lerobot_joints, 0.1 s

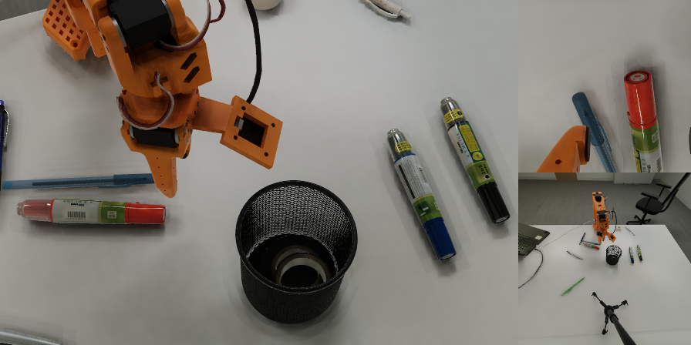R joints -12 -5 15 73 -37, 201 40 79, 12 3 -99, 89 -45 9, 33. Camera 477 33 581, -44 12 -89, 27 96 0
{"j1.pos": -12.5, "j2.pos": -5.4, "j3.pos": 15.0, "j4.pos": 73.3, "j5.pos": -36.5, "grip.pos": 25}

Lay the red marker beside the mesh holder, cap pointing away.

{"j1.pos": 5.0, "j2.pos": -5.8, "j3.pos": 15.5, "j4.pos": 77.8, "j5.pos": -12.0, "grip.pos": 25}
